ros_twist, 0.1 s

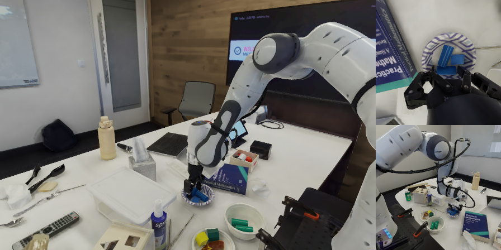R 586 -65 25, 1 1 -100, -14 99 1, 73. Camera 80 551 645, 63 -70 -34, -73 -68 3

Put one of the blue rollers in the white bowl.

twist: {linear: {x: -0.004, y: 0.001, z: 0.002}, angular: {x: -0.03, y: 0.04, z: 0.04}}
gripper: {position: 0.070}
